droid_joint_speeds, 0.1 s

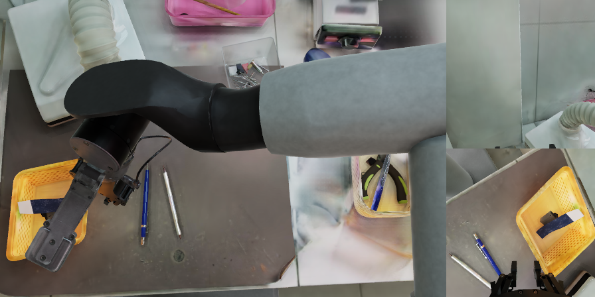R joints 103 1 -116 -91 35 15 50, 299 123 101, -10 23 -97, 51 85 15, 25. L joints 4 13 -32 -125 -2 50 -46, 464 340 239, 93 -24 -29, -25 -97 0, 71. Camera 156 -12 856, 26 -7 -96, -5 -100 6

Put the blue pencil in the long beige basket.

[-0.08, 0.02, 0.01, -0.08, -0.76, -0.23, 0.36, 0.65, 0.00, 0.00, 0.00, 0.00, 0.00, 0.00, 0.00, 0.00]
